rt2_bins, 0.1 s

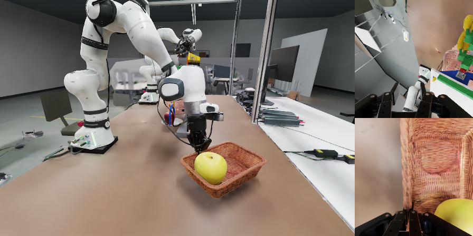R 560 -709 96, 12 -13 -99, 65 -74 17, 5. L 313 301 531, -56 -60 -57, 78 -15 -61, 43. Camera 556 -1301 454, -14 94 -32, 99 14 0

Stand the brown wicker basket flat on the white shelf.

0 128 128 128 128 128 128 254 128 128 128 128 128 128 128
